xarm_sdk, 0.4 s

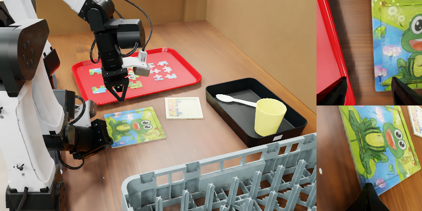R 155 0 18, 64 45 -62, 76 -31 57, 0. L 214 147 65, 14 -4 -99, -7 -100 3, 50. Camera 101 -631 570, 23 78 -58, 96 -28 0
right.set_servo_cartesian([155.3, -0.2, 17.6, 137.3, -32.8, 94.7])
right.set_gripper_position(0)
left.set_servo_cartesian([214.5, 147.4, 64.9, 178.2, -8.0, -3.8])
left.set_gripper_position(452)

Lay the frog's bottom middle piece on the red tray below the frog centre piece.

right.set_servo_cartesian([151.5, -3.3, 12.1, 139.0, -31.8, 94.8])
left.set_servo_cartesian([220.0, 92.0, 64.3, 177.5, -7.1, -1.8])
left.set_gripper_position(458)
